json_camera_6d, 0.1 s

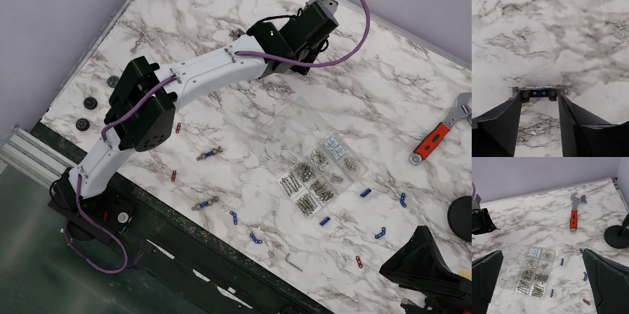R 252 114 351, 54 -78 32, 81 59 5, 87. L 153 -249 761, 39 -42 82, 84 53 -13, 39. Camera 770, -1 -19 -98
{"right": {"position": [0.252, 0.114, 0.351], "rotation": [0.227, -0.228, -0.947, 0.808, 0.587, 0.052], "gripper": 0.087}, "left": {"position": [0.153, -0.249, 0.761], "rotation": [0.382, -0.739, -0.555, 0.837, 0.531, -0.130], "gripper": 0.039}}

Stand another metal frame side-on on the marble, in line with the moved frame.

{"right": {"position": [0.252, 0.114, 0.351], "rotation": [0.226, -0.227, -0.947, 0.808, 0.587, 0.053], "gripper": 0.087}, "left": {"position": [0.149, -0.249, 0.780], "rotation": [0.381, -0.743, -0.550, 0.854, 0.511, -0.099], "gripper": 0.000}}
